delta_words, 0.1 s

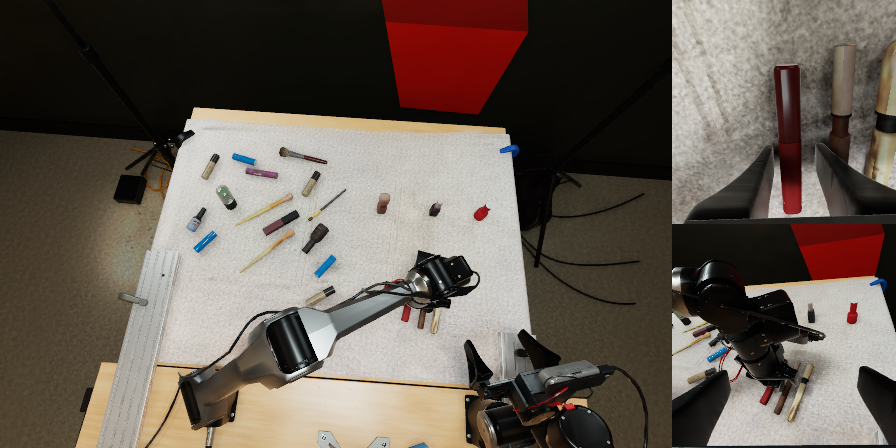R 284 673 33, -22 42 88, 97 16 17, 100. L 185 891 140, 1 100 0, 96 -1 -28, 32. Camera 904, 1 94 35, 100 -1 0

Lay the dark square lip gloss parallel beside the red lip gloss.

R right 0 L left 6 up 30 tipaway 1 tipright 2 open 1
